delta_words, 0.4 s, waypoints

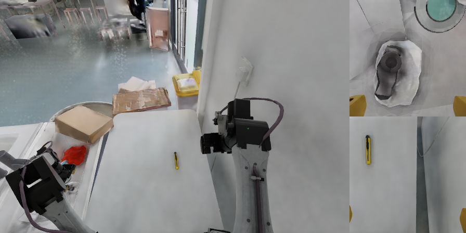R 159 494 339, -3 88 47, 100 1 6, 94. L -568 828 357, -10 99 7, 3 -6 100, 73. Camera 815, -1 71 71, 100 1 0

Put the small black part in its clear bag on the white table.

R right 0 open 1 L right 6 down 23 near 11 tipnear 4 cw 1 tipright 2 open 1
